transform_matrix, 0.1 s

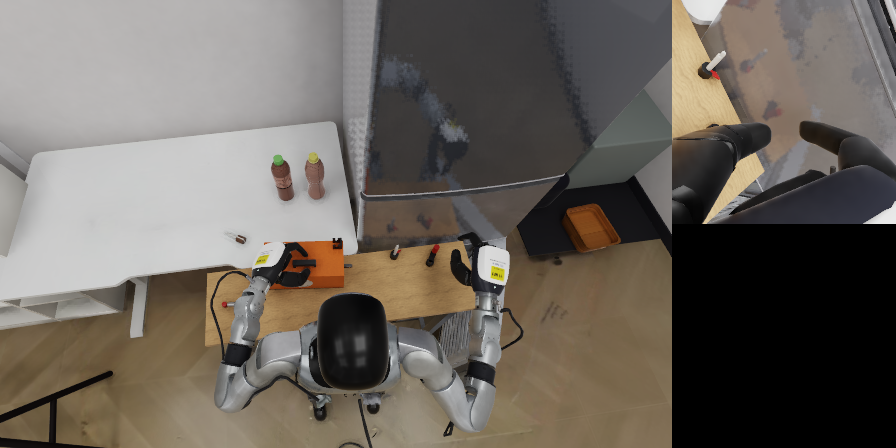R 283 -313 221, 77 38 -52, 64 -35 69, 25, tips -19 103 187, -19 141 195, -18 101 111, -37 101 107, -57 105 101. L 280 109 135, 18 -78 -60, 98 11 15, 36, tips 10 96 192, 12 148 197, 12 102 112, 31 108 109, 50 113 101. Camera -112 24 1120, 46 -1 -89, -3 -100 -1
right matrix: -0.083 0.636 0.767 0.283 0.857 -0.347 0.381 -0.313 0.509 0.689 -0.517 0.221; gripper: 0.025; thumb: -0.019 0.103 0.187; index: -0.019 0.141 0.195; middle: -0.018 0.101 0.111; ring: -0.037 0.101 0.107; little: -0.057 0.105 0.101
left matrix: 0.046 0.983 0.179 0.280 0.611 0.114 -0.784 0.109 -0.790 0.145 -0.595 0.135; gripper: 0.036; thumb: 0.010 0.096 0.192; index: 0.012 0.148 0.197; middle: 0.012 0.102 0.112; ring: 0.031 0.108 0.109; little: 0.050 0.113 0.101

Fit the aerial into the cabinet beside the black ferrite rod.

right matrix: -0.083 0.637 0.767 0.283 0.858 -0.346 0.380 -0.313 0.508 0.689 -0.517 0.221; gripper: 0.028; ring: -0.038 0.101 0.107
left matrix: 0.042 0.983 0.177 0.280 0.610 0.115 -0.784 0.111 -0.791 0.141 -0.595 0.149; gripper: 0.044; index: 0.012 0.148 0.196
